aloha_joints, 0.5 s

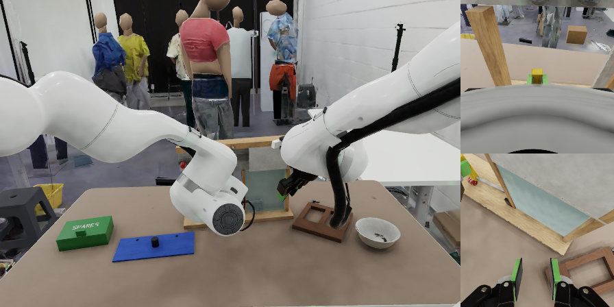R joints 12 -8 13 -143 32 164 -38, 525 -183 128, 43 33 -84, 60 -80 -1, 40. L joints -12 22 -36 -121 108 120 -134, 582 45 89, 91 16 -37, 18 -98 1, 16. Camera -268 -27 581, 93 1 -37, -1 -100 -4
[-0.207, 0.377, -0.626, -2.115, 1.882, 2.086, -2.340, 0.18, 0.216, -0.144, 0.219, -2.499, 0.553, 2.864, -0.671, 0.45]

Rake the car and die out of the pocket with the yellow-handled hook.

[-0.166, 0.247, -0.610, -2.263, 1.841, 2.111, -2.408, 0.00, 0.216, -0.144, 0.219, -2.499, 0.553, 2.864, -0.671, 0.45]
